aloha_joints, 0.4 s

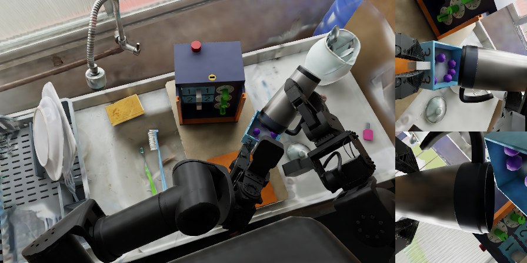R joints 39 -43 3 -129 107 22 19, 430 -327 250, 98 -3 -17, 14 74 65, 66. L joints -37 12 -76 -113 73 48 63, 317 -198 144, 55 -48 -69, -71 -70 -7, 14. Camera 151 12 874, 33 -10 -94, -29 -96 0
[-0.654, 0.209, -1.328, -1.970, 1.278, 0.841, 1.105, 0.15, 0.673, -0.745, 0.044, -2.259, 1.874, 0.381, 0.338, 0.70]

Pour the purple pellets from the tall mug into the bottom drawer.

[-0.654, 0.209, -1.328, -1.970, 1.278, 0.841, 1.105, 0.00, 0.640, -0.832, -0.097, -2.222, 1.375, 0.244, 0.313, 0.49]
